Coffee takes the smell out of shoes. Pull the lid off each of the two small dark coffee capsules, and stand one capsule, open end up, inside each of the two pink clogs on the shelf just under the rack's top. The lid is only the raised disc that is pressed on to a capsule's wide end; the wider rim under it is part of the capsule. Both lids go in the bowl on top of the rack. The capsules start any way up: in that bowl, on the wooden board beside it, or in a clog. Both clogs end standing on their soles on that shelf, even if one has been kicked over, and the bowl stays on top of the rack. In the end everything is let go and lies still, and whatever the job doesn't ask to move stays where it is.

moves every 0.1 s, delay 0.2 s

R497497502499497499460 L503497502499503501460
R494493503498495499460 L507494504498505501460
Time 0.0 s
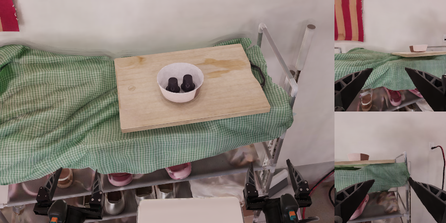C548 R561706391493486599600502507087e554705250 L448698382510493599599500490088e458700240

R488484507496490498470 L513485507497510502465
R483479509494486496490 L518480510495515503484
R481474510494484495500 L520476512495516504494
R480474510494483496500 L521475512495517505500
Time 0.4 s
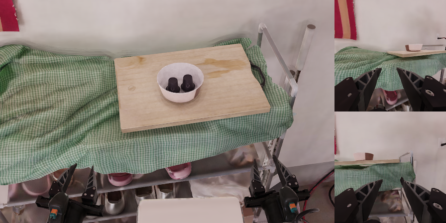C548 R556702394479494598598500521045e560706253 L453695384524500597597501476041e450702245

R480473511494483496500 L522475512494517505500
R481473511494483495500 L521475512494517504500
R480473511495483495500 L521475512495517504500
R481474511495484495500 L519477513495517504500
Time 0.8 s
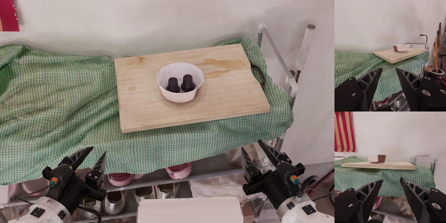C548 R547693397456506589589498545045e573709265 L463686389547512587588502452040e434707260

R481475511494484496500 L521479514494517505500
R481475511493483496500 L522481516494517505500
R481477511494484496500 L522486521494515506500
R483479510495486496500 L522493526494512507500e469472560
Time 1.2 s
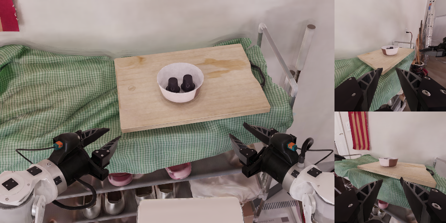C548 R538683401436517575576499565045e586709284 L472677395566522572573501432040e419705283

R487486507496489497500 L518497521496509506500e476473543
R489486504497490496500 L516501522496508507500
R488486502496489496500e524477531 L520501526496509508500
R488484502496489496500e524474531 L520500528496509508500
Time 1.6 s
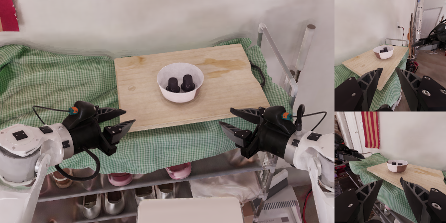C548 R533677404426525563565499576045e595705301 L478675403573532561564502423040e409697302

R489485501497489495500 L520501528496509508500
R487483499498489495500 L521502529496509508500e502464545
R489484498498489495500 L520501528496509507500e505464542
R489484498497489495500e517467526 L518502528495508508500
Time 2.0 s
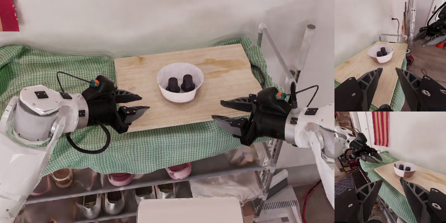C548 R527669403418533548550499587045e603694314 L488675415576544547551504414040e409685324

R489483498497489494500e516463526 L520502529495509509500
R490484499498490494500 L521500528496509508500
R490486499498490495500 L517501526496507507500
R492489499498492496500 L514501521497506506500
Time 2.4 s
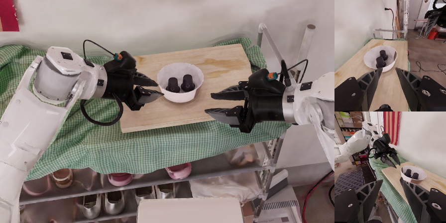C548 R522662402415540532535499594045e607682325 L496675427576556534538503408040e415671340

R494491500499494497500 L511501517497504505500
R495493500499495497500e506478509 L508501514498503504500
R496494500499496498500e506479507 L507500512498503503500
R499496501499498498500 L505500509499502502500
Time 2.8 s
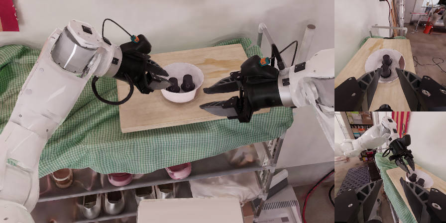C548 R519658401414545522525499597045e608674331 L501675434574562526531502405040e424662349

R498497500499497499500 L504500507499502502500
R498497500500497499500 L504501506499502502500
R497497500500498499500 L504500506499502502500
R496497499499498499500e504486503 L504501506e508486505
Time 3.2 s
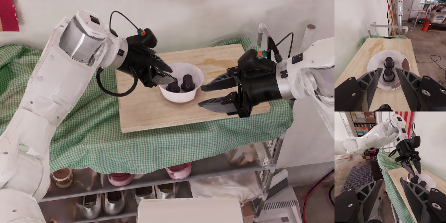C548 R519657401414547519521499598045e609669334 L503675437573565522528501404040e429657353

R497497499499497498500e504484503 L504500506499502502500e509485505
R500498501 L501501504
hold
hold
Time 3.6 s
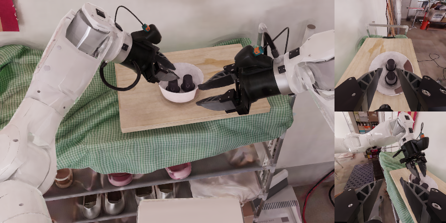C548 R518655400414549516518500598045e609665335 L504675439572566520526501403040e432653355

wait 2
L503502501
L506505501
L510510501
L512514502
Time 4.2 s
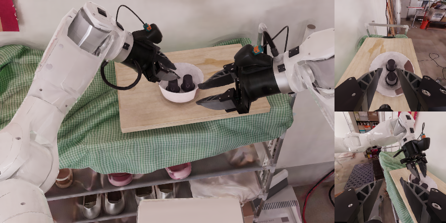C548 R517655401414549516518500598045e609665335 L505676439572566520526501403040e433653355

L509510501
L507508501
L507508502
L507509501
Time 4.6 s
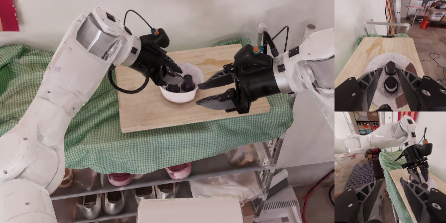C548 R517655401414549516518500598045e609665335 L509680440572567520526501403040e435654356

L505507501
L504506501
L505506500
L505507501
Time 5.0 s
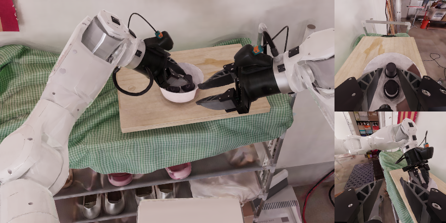C548 R517655401414549516518500598045e609665335 L511682440572566519526501403040e437655356

L505506500
L503503500
L501502500
hold
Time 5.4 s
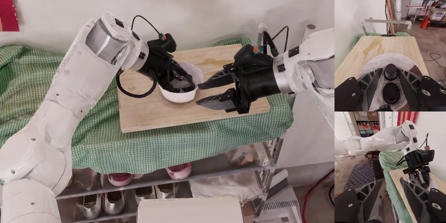C548 R517655401414549516518500598045e609665335 L513684440572567519526501403040e438656356

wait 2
L501501500500500500461
L500501500500500500461
L500500500500500500473
L500500500500500500473
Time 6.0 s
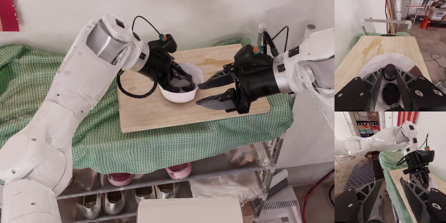C548 R517655401414549516518500598045e609665335 L513684440572567519526501403028e438656356

L500500500500500500473
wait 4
R499501501500501503500 L499494500
R498501502500501505500 L499488500
R494501502500501510500 L499475500
R492500504501501514500 L498466500
R495502502500501509500e502508492 L499475500
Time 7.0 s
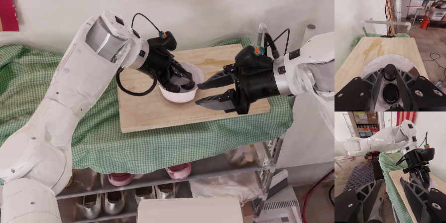C548 R516655401411542517519501598045e609668334 L513680440572567519526500403028e438654356

R494501502500501510500e503507492 L496481495503501498490
R492501504500501514500 L493479489505503496490
R491504505499501517500 L487480480510507493490
R491502506500502517500 L486487473513509491490
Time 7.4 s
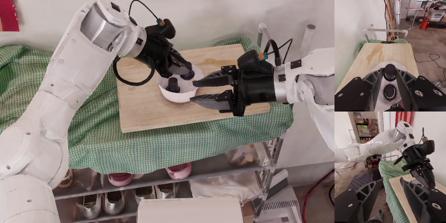C548 R513656403405526518520505598045e608674331 L511670438574564521524503403028e434653355

R492502506499502517500 L484493471513509491490
R491502505499501517500 L486492470513509490490
R492502506500501517500 L487493475513507488490
R493502505500501516500 L488494479512505486490
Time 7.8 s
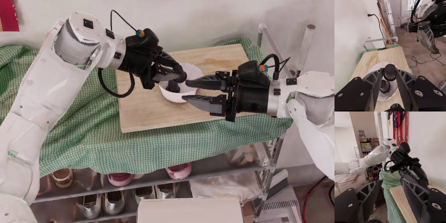C548 R509656404402505519520509598045e605683328 L506666429583552521514518403028e422660348

R496502504499501511500 L490494481511503485490
R497501503499501508500 L491495483510502484490
R500499503500501504500 L491496484510502484490
L491496485510502484490
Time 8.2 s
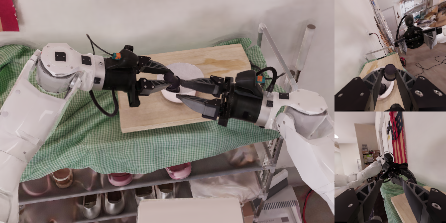C548 R506656406403486520518513597045e600690325 L501663419593527523514534407028e412672337

L491495485509501484490
L492496487508501486490
L494498490506501491490
L495497493505501492490
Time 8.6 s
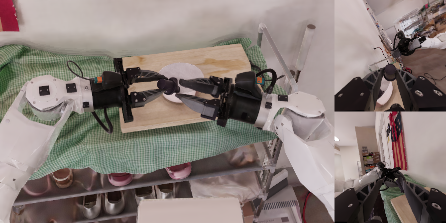C548 R506657406403485520518514597045e599691325 L498662414597503523520543412028e408680328

L495496493505501492490
L495498494504500493490
L496498494504500493490
L497498495503501495490
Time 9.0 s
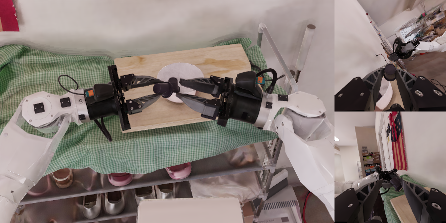C548 R506657406403485520518514597045e599691325 L497661411597491522524547415028e408684324

L497498496503501495490
L496497495503501494490
L497499497524496501490
L499499499545492507490
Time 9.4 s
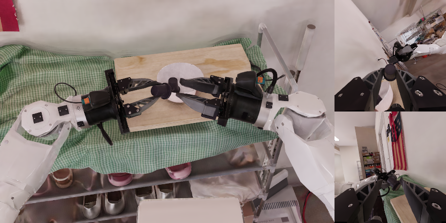C548 R506657406403485520518514597045e599691325 L496660409596482520526550417028e408686322

L500497499551491509490
L500498500551490509490
L499498499551491508490e531531498
L499497498552491508490e511511499
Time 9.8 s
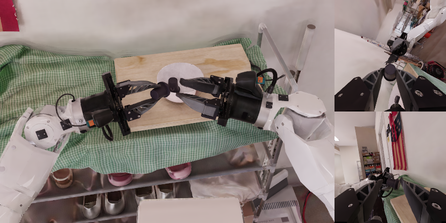C548 R506657406403485520518514597045e599691325 L495661409596483521524591465028e410689321

L497496501553489508490
L499500497561490512490e496496500
L502501492570490515490
L502502489579489517490
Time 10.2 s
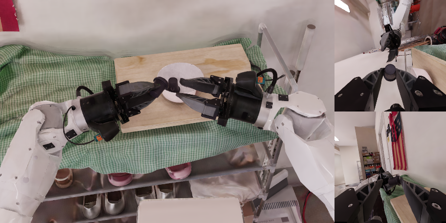C548 R506657406403485520518514597045e599691325 L495660411595481525512595528028e415694321

L503503485588489520490e488488502
L506507479595489525490e486485503
L509511473597491529490e488487503
L510514472593492529490e493491503
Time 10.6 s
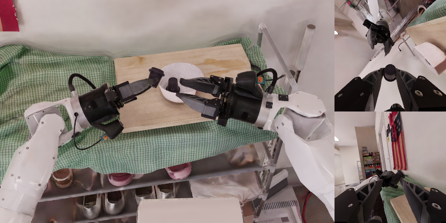C548 R506657406403485520518514597045e599691325 L493657415592476531493569572028e415693321

L508515478562496521490
L504512487530499512490
L501504496506500503490
L500499500
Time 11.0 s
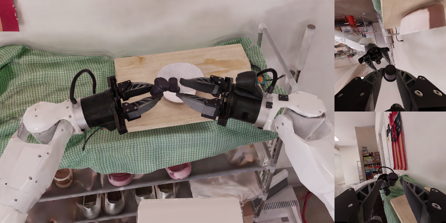C548 R506657406403485520518514597045e599691325 L495660409596482521476481595028e412691322

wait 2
R494499501
R489498502
R485499502
R486500503501500499500
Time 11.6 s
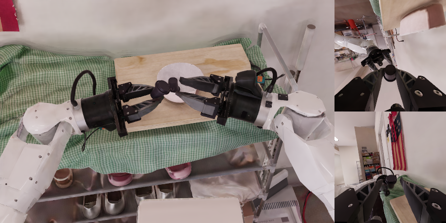C548 R505656407403484521519514597045e598691326 L495660408596482520476480595028e412690322

R487500503
R489499502
R491500501
R492501501
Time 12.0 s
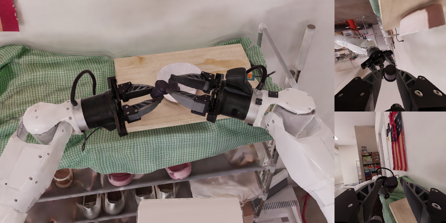C548 R500655408403485521519513597045e596692328 L495660408596482521476480595028e412690322

R491501501
R491500501501500500500
R492501500
R495501500
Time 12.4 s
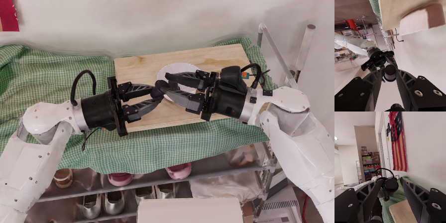C548 R498655409404484521519512597045e594692330 L495660408596482521476480595028e412690322

R498501500
hold
R498501499
R498501499
R498501499
R498501499
R498501499
R498501499
R498501499
hold
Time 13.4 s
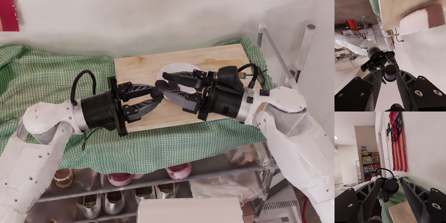C548 R497655409404484521520512597045e593692330 L495660408596482521476480595028e412690322

hold
R500500500500500499460
R500500500500500499460
R501500500500500500470
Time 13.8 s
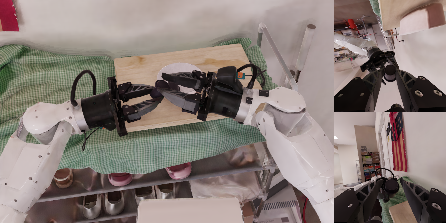C548 R496655409403484521519512597038e593692330 L495660409596482521476480595028e412690322

R501501500500500500473
R500501500500500500473
R500501499499500500473
R501501499
R501501500
hold
